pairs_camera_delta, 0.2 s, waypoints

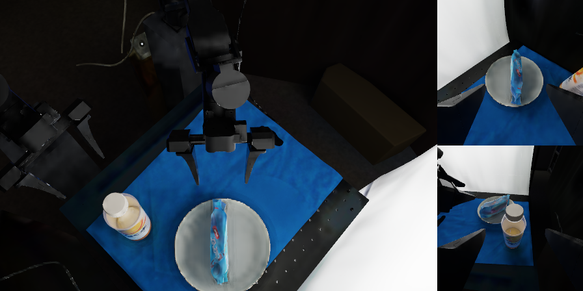R -236 47 623, 66 68 31, -60 73 -33, 86. L 6 59 676, 4 96 27, -100 3 1, 85. Camera 817, 0 -40 -92

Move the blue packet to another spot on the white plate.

done
